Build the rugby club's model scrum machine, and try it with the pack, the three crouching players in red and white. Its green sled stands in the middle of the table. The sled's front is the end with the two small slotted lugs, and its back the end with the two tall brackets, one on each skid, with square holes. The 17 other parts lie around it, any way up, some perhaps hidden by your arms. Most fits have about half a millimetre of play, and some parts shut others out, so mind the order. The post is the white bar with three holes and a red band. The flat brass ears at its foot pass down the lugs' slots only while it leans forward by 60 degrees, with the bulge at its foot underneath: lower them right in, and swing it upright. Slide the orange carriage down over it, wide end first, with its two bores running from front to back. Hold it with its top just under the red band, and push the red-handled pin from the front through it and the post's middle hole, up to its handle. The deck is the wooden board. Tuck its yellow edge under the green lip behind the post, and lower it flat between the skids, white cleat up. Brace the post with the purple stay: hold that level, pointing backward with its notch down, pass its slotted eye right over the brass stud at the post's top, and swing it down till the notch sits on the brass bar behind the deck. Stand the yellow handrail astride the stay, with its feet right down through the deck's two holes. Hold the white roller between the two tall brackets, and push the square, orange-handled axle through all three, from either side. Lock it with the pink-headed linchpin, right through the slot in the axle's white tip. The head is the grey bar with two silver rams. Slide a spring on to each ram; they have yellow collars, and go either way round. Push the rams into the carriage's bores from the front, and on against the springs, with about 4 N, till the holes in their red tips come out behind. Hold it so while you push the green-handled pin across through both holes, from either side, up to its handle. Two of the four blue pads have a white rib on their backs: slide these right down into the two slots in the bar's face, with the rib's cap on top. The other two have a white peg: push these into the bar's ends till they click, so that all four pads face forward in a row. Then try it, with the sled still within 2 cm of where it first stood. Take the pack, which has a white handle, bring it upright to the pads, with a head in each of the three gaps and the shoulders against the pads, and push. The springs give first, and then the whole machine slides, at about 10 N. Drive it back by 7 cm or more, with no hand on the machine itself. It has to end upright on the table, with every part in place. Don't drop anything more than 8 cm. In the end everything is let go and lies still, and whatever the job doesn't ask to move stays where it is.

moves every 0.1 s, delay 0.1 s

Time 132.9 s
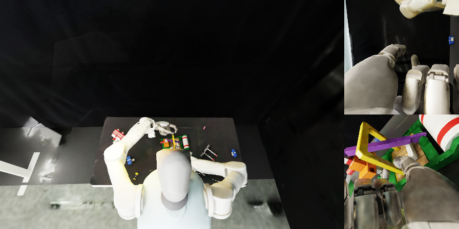C558 R511829381480517596598501521017e605770315 L510777387573497432557558559020e421749333

R506489486
R505490487
R503495494
R502499499
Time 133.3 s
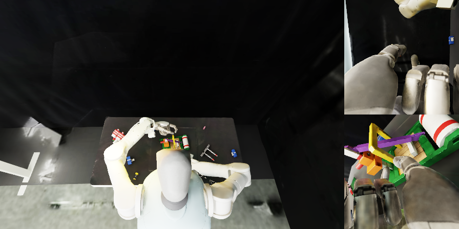C558 R513825376479517596598501521017e608768313 L510777387573497432557558559020e421749333

hold
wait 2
R507487497508497499508
R513475494516495499508
R520468491523496498505
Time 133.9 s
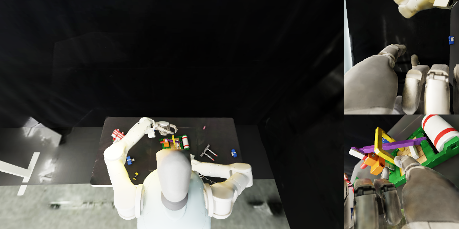C558 R515821374477509597597498524022e611766311 L510777387573497432557558559020e421749333

R524464488529496496500
R527467487531498494500
R527470487532501493500
R527475487533503491500
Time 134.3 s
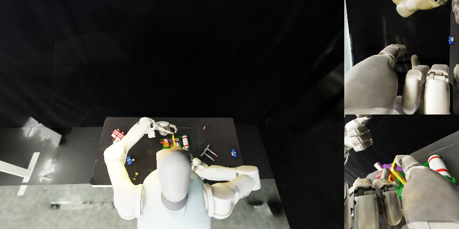C558 R525806369472468590595479523025e617761306 L510777387573497432557558559020e421749333

R528479486533505489500
R526483487530508487500
R526487487529510486500
R525491487528510485500e507502483
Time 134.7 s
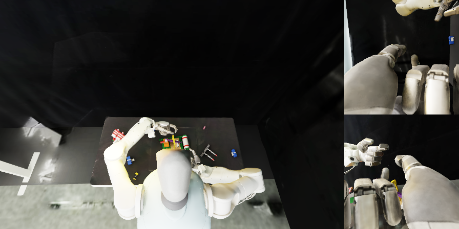C558 R536797362469434569590456498025e621759302 L510777387573497432557558559020e421749333

R524493488527510483500e507503480
R524497488525511482500
R524499489524512481500
R523501489523512479500
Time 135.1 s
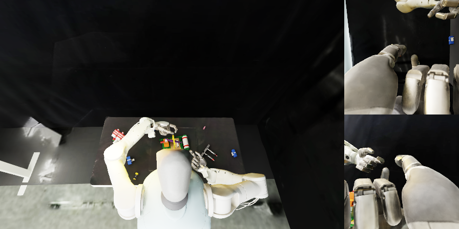C558 R546794356458420544572442463025e623759294 L510777387573497432557558559020e421749333

R522503489522511478500
R524507487521511476500
R525509486521512473500e498512442
R527513486522512468500e493511438
